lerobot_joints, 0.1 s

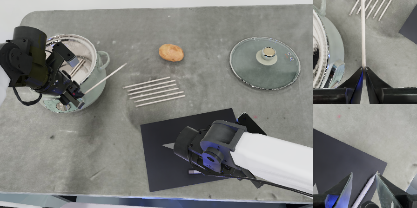R joints 59 92 66 -74 34 114, 208 -144 111, 37 -42 -83, -78 -63 -3, 31. L joints 1 84 75 -62 15 41, 328 271 173, 29 -26 -92, -66 -75 1, 3. Camera -3 6 720, 49 9 -87, 7 -100 -7
{"right_j1.pos": 59.3, "right_j2.pos": 92.3, "right_j3.pos": 65.7, "right_j4.pos": -73.8, "right_j5.pos": 33.8, "right_j6.pos": 114.2, "right_grip.pos": 35, "left_j1.pos": 1.3, "left_j2.pos": 84.4, "left_j3.pos": 75.2, "left_j4.pos": -61.6, "left_j5.pos": 14.9, "left_j6.pos": 41.1, "left_grip.pos": 4}

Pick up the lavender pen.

{"right_j1.pos": 60.0, "right_j2.pos": 97.2, "right_j3.pos": 70.7, "right_j4.pos": -77.8, "right_j5.pos": 29.9, "right_j6.pos": 121.9, "right_grip.pos": 34, "left_j1.pos": 5.8, "left_j2.pos": 87.0, "left_j3.pos": 79.1, "left_j4.pos": -62.8, "left_j5.pos": 14.5, "left_j6.pos": 39.2, "left_grip.pos": 0}
